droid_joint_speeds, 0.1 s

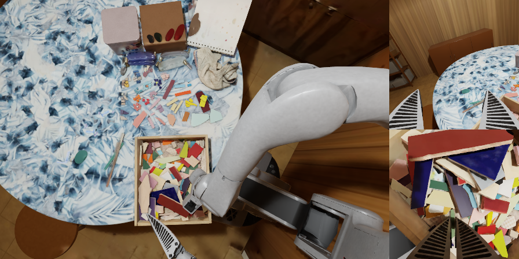R joints 33 2 -132 -99 121 -41 -23, 383 53 63, 15 4 -99, 96 -24 14, 7. L joints 85 -4 21 -167 91 71 -70, 471 227 392, 93 -1 -37, -13 -95 -30, 119. Camera 429 -25 954, 5 -11 -99, -90 -44 0

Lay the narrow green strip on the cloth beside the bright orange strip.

[0.03, 0.03, -0.02, -0.02, -0.25, -0.03, 0.19, 0.96, 0.00, 0.00, 0.00, 0.00, 0.00, 0.00, 0.00, 0.01]
